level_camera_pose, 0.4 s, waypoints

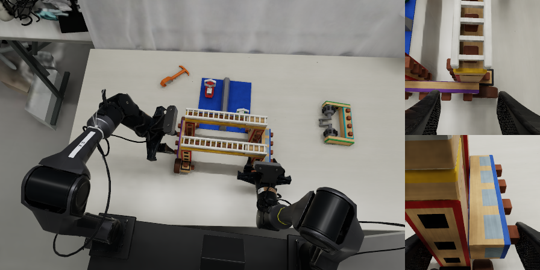R 210 875 282, 7 49 87, 100 1 -9, 74. L -79 790 316, 53 85 -7, -10 -1 -99, 54. Camera 950, 2 92 39, 100 -2 0
R552719320507549587600501491074 L480697329553585493490499401054

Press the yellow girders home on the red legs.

R552719320506549587600501492034 L492696328553585494490499400054
